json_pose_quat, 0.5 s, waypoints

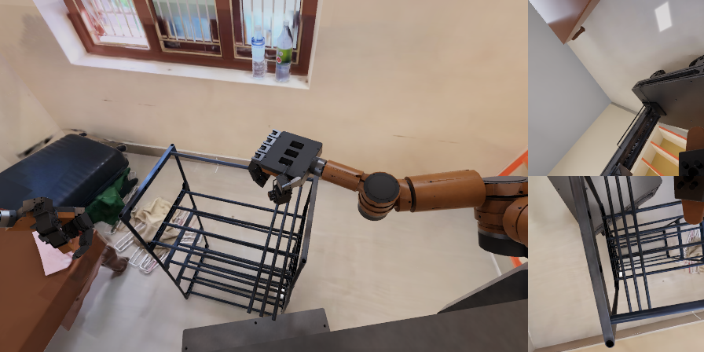R 546 -80 357, -4 9 -99, -97 -25 1, 43, tips -95 -76 147, -98 -119 153, -76 -138 149, -37 -90 43, -19 -109 35. L 466 487 261, -87 -39 -30, 33 -1 -95, 37, tips -96 78 146, -94 114 151, -72 132 148, -37 90 43, -18 109 36. Base. Head -8 50. Camera 97 -6 947, 64 -9 -76, -14 -99 0
{"right": {"position": [0.546, -0.080, 0.357], "rotation": [0.026, -0.790, 0.612, 0.044], "gripper": 0.043, "thumb": [-0.095, -0.076, 0.147], "index": [-0.098, -0.119, 0.153], "middle": [-0.076, -0.138, 0.149], "ring": [-0.037, -0.090, 0.043], "little": [-0.019, -0.109, 0.035]}, "left": {"position": [0.466, 0.487, 0.261], "rotation": [0.286, -0.484, -0.643, 0.519], "gripper": 0.037, "thumb": [-0.096, 0.078, 0.146], "index": [-0.094, 0.114, 0.151], "middle": [-0.072, 0.132, 0.148], "ring": [-0.037, 0.090, 0.043], "little": [-0.018, 0.109, 0.036]}, "base": [0.000, 0.000, 0.000], "head": [-0.139, 0.871]}

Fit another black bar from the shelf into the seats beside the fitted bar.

{"right": {"position": [0.538, -0.072, 0.357], "rotation": [-0.047, -0.867, 0.496, 0.018], "gripper": 0.042, "thumb": [-0.095, -0.077, 0.146], "index": [-0.099, -0.119, 0.153], "ring": [-0.037, -0.090, 0.042]}, "left": {"position": [0.407, 0.379, 0.198], "rotation": [0.244, -0.350, -0.669, 0.609], "gripper": 0.036, "thumb": [-0.096, 0.077, 0.146], "index": [-0.094, 0.114, 0.152], "middle": [-0.072, 0.133, 0.148]}, "base": [0.000, 0.000, 0.002], "head": [-0.138, 0.868]}
